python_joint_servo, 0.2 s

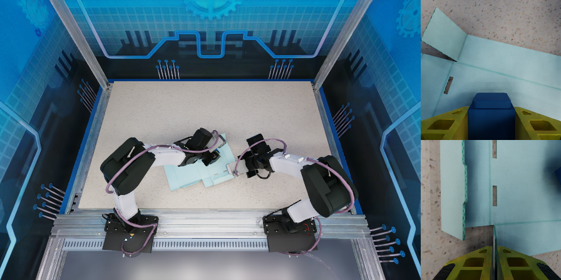R joints 25 86 34 -13 -21 -84, 237 -118 27, 18 50 -85, 86 33 38, 3. L joints -41 106 53 4 5 8, 304 -17 40, 39 -52 -76, -81 -59 -2, 31. Camera -153 0 954, 49 0 -87, 0 -100 0
right.servo_j([0.440, 1.501, 0.595, -0.224, -0.370, -1.462])
right.gripper.move(0.003)
left.servo_j([-0.715, 1.852, 0.926, 0.063, 0.095, 0.134])
left.gripper.move(0.031)

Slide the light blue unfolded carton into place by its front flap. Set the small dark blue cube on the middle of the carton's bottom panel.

right.servo_j([0.440, 1.514, 0.597, -0.200, -0.362, -1.458])
right.gripper.move(0.000)
left.servo_j([-0.713, 1.887, 0.902, 0.102, 0.139, 0.156])
left.gripper.move(0.021)
